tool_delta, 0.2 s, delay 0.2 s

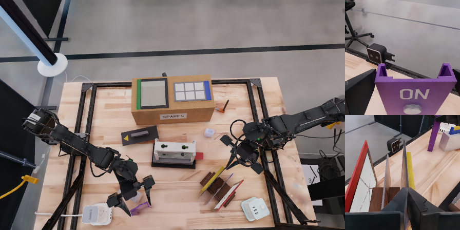R 214 849 163, -62 50 -60, -70 0 72, 0. L -132 896 18, 41 43 -80, -89 0 -45, 79. Camera 1034, 0 91 41, 100 1 0

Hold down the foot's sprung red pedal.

R481502483497508499500 L508500486500500500501
